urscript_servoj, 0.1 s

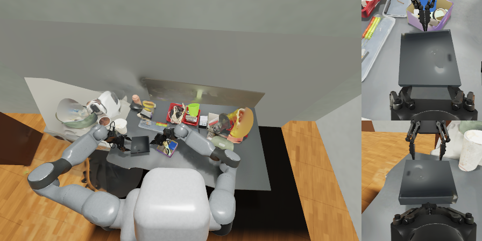R joints -13 67 -42 76 23 -19 -50, 436 169 78, -12 75 -65, 99 15 0, 2. L joints -9 -19 67 -86 -26 4 56, 417 313 83, 3 -48 -88, -100 -7 1, 76. Camera 42 -46 1295, 44 -1 -90, 2 -100 2
servoj([-0.2247, 1.1646, -0.7268, 1.3201, 0.4069, -0.3274, -0.8793]) # right
rq_move(251) # right
servoj([-0.1652, -0.3384, 1.1720, -1.5061, -0.4602, 0.0749, 0.9768]) # left
rq_move(39) # left

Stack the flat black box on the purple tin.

servoj([-0.2340, 1.0905, -0.7130, 1.3545, 0.4205, -0.2910, -0.9083]) # right
rq_move(247) # right
servoj([-0.1610, -0.3770, 1.1677, -1.5596, -0.4748, 0.1324, 0.9380]) # left
rq_move(38) # left
